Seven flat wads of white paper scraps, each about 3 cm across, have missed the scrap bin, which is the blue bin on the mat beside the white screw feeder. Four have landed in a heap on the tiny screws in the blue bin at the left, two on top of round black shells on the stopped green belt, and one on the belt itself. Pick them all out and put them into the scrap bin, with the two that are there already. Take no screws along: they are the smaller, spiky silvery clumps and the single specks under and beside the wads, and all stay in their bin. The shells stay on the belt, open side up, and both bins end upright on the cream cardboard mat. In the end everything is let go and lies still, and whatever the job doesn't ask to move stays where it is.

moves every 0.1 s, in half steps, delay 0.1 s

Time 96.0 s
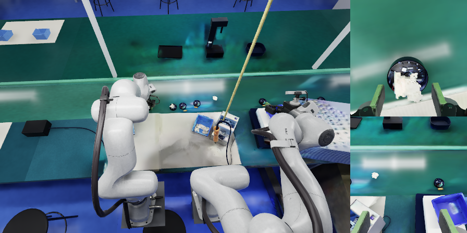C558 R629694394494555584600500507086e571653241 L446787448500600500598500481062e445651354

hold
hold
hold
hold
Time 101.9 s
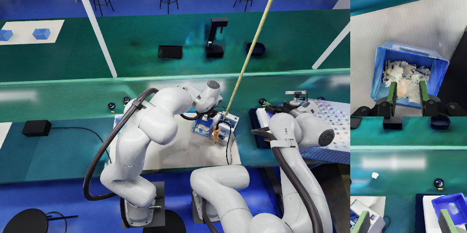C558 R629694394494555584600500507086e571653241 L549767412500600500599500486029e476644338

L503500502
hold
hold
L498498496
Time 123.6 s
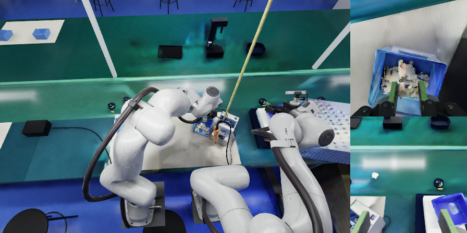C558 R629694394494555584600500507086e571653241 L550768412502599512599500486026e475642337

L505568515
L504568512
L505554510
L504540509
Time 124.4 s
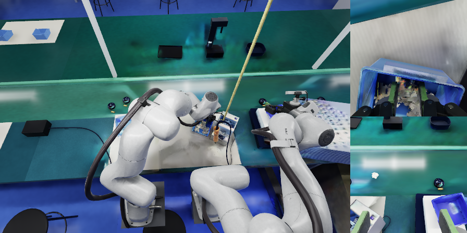C558 R629694394494555584600500507086e571653241 L550783415502599511599500486026e479649344

L501500503502500501518
L499498502502500501511
hold
hold
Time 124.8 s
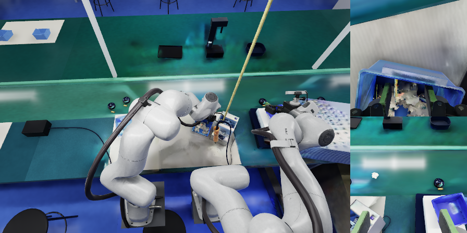C558 R629694394494555584600500507086e571653241 L551783415502599512599500486044e479650344

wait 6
L496468491
L491438483
L490406478500514500500
L486384468497528501500
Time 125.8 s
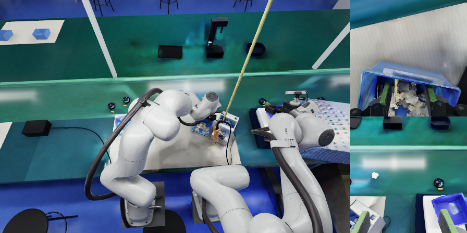C558 R629694394494555584600500507086e571653241 L551780416502599514599500485044e478648342

L481408465495526501500
L476442469495518501500
L475478471492510502500
L480498472490506501500
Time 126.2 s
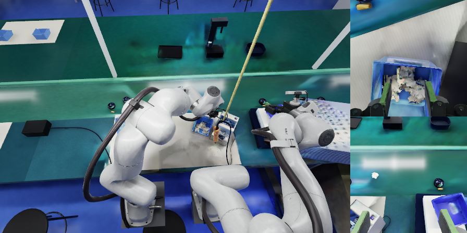C558 R629694394494555584600500507086e571653241 L551767415503599516597501476044e474642337

L483504474490506501500
L487502476491506499500
L490498482495504501500
L493494489
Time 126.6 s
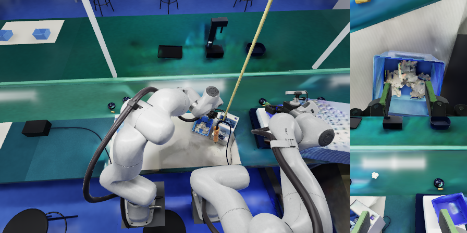C558 R629694394494555584600500507086e571653241 L550768413503599513597500474044e474642337

L497492493
L499494497
hold
hold
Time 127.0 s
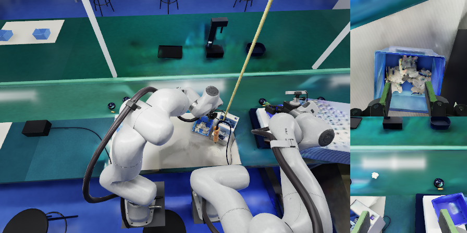C558 R629694394494555584600500507086e571653241 L549767412503599512596500474044e473641336

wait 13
L511502513502502497500e502506508
L534500548507510492500e510522527
L564500599514520485500e520546552
L594502654524528479500e531574577
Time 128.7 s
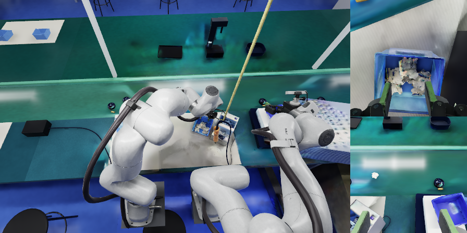C558 R629694394494555584600500507086e571653241 L550766414504599513596499472044e473642337

L609508696532536477500e539602598
L610518717538540479500e546626607
L603524721542540481500e547640605
L587526704542536485500e542642593
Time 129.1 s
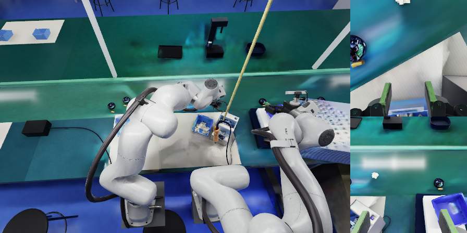C558 R629694394494555584600500507086e571653241 L563765439518595525590495456044e477652347

L572524671539530489500e537630574
L556518624530522492500e529602552
L543508577521514496500e521568531
L532498545513510498500
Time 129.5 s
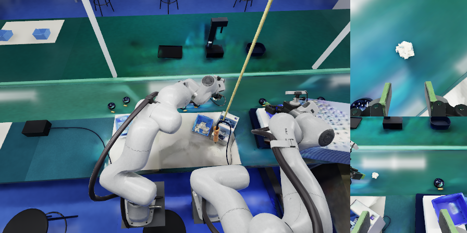C558 R629694394494555584600500507086e571653241 L570769461528589537583497444044e481667357

L524492526510506499500
L519490519507504500500
L515492514507504500500
L512494512505502499500
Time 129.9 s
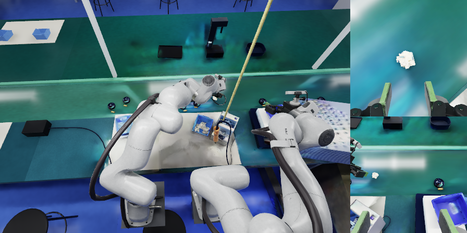C558 R629694394494555584600500507086e571653241 L572769464529588539581499442044e482671359

L508498510
L506500506
L504500505
L502500501
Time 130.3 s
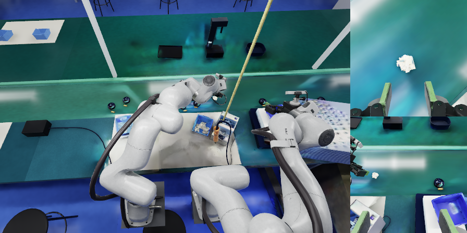C558 R629694394494555584600500507086e571653241 L573768465529587540581500441044e482672359

hold
hold
hold
L500510504496500502518
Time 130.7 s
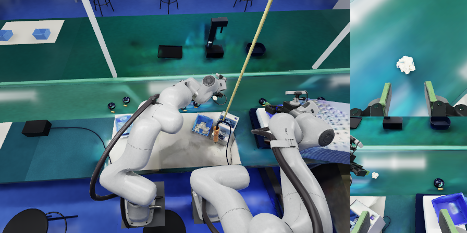C558 R629694394494555584600500507086e571653241 L574768466530587540581500441044e482672360

L501522510492498505518
L507546520491498507515
L512564526491500507506
L521578531492500505500
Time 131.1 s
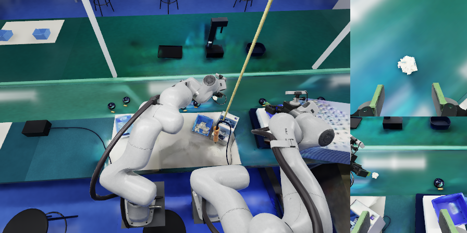C558 R629694394494555584600500507086e571653241 L573771467528588539581500442062e483676361

L524580533
L520560528
L519550527
L516538524
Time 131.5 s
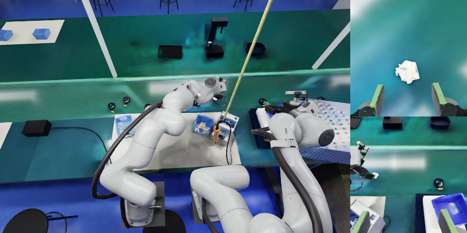C558 R629694394494555584600500507086e571653241 L576782470527589538582500442062e486687363

L512526519
L511524516
L511522513
L508516510
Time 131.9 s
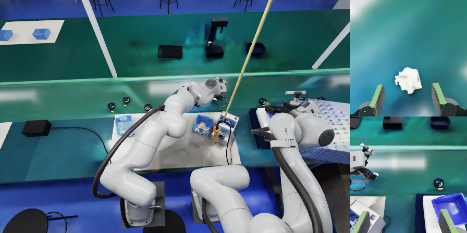C558 R629694394494555584600500507086e571653241 L577787473526589538582500443062e488695364

L507510504
L504504500
hold
hold
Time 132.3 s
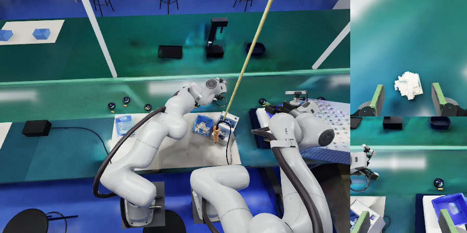C558 R629694394494555584600500507086e571653241 L578788474527588539582500443062e489698364

L501504498
L504510500
L504512500
L506516501
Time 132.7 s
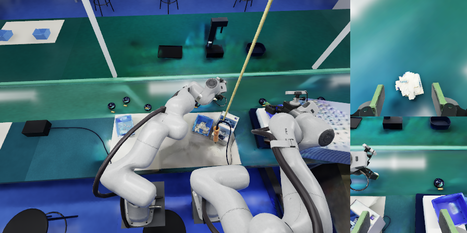C558 R629694394494555584600500507086e571653241 L578788475526589538581501442062e489699364

L507518504
L507516504
L507512504
L506508501
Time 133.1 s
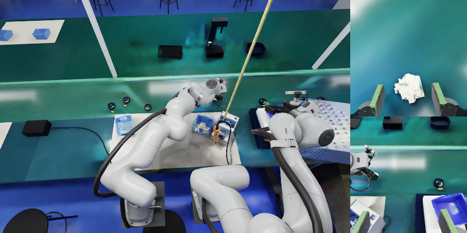C558 R629694394494555584600500507086e571653241 L578791475526589537581501442062e490702363

L506504501
L504502500
hold
hold
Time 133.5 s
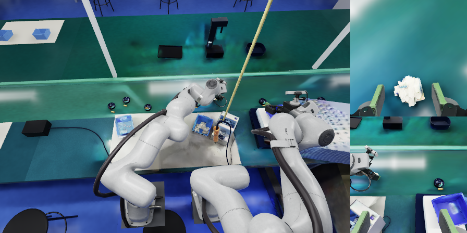C558 R629694394494555584600500507086e571653241 L579791476526589537581501442062e490705363

hold
hold
L501500498500500500460
L501500498500500500460
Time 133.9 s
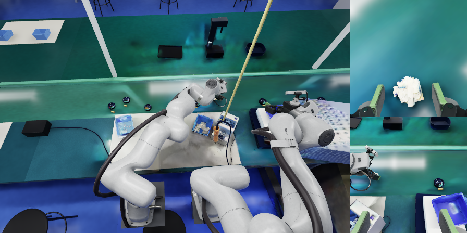C558 R629694394494555584600500507086e571653241 L579791475526589537581500442061e491705363

L500500500500500500460
L498500499500500500460
L498500499500500500460
L499502497500500500468
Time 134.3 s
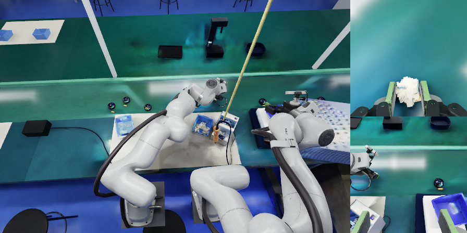C558 R629694394494555584600500507086e571653241 L579791476526589537581500442031e491705363

L499502497500500500469
L499502497500500500469
L499502497500500500469
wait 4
L486474480
L473446463
L468410460496494502490
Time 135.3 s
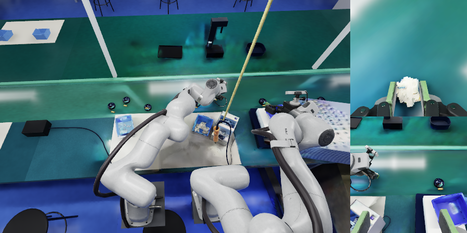C558 R629694394494555584600500507086e571653241 L580791475528589537581500441031e490703363

L464378467494486506490
L469360481492478509490
L476360490489472510490
L486368501487468511490
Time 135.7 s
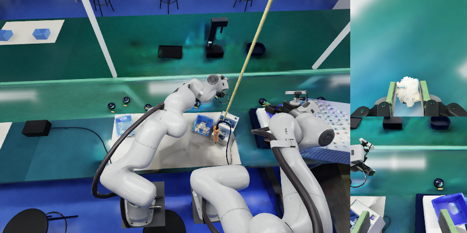C558 R629694394494555584600500507086e571653241 L578776472526590536583499445031e488689362

L497374510487464511490
L503412514493472508490
L507448516498480503490
L503480514499488502490
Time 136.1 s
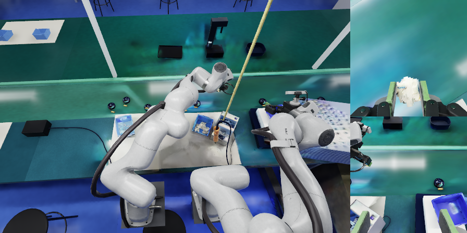C558 R629694394494555584600500507086e571653241 L578759471517593533589500455031e490683360

L498496515500490500490
L497498517502492501490
L497496517503492499490
L502490513
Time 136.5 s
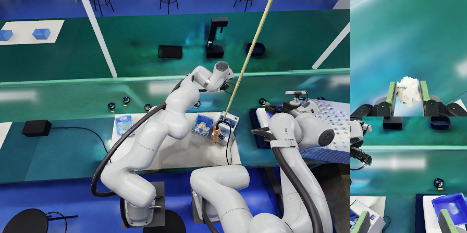C558 R629694394494555584600500507086e571653241 L578759472515593532591500458031e491685359

L504488509
L503488507
L501492503
hold
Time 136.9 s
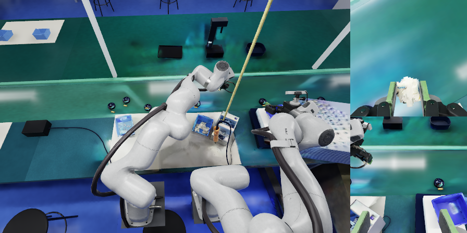C558 R629694394494555584600500507086e571653241 L578758473515593534592500460031e492686359

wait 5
L498502496e498496499
L496504484495502501490e497484498
L493506465492502502490e491466495
L487510443486502503490e486442489
L480510416481504505490e478416482
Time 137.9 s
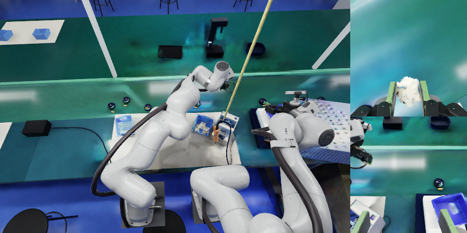C558 R629694394494555584600500507086e571653241 L578759472514593532592500460031e492685359

L469506393477504507490e469392474
L453504369474504508490e461372465
L436504350473502510490e452358455
L420506333472502511490e446352447
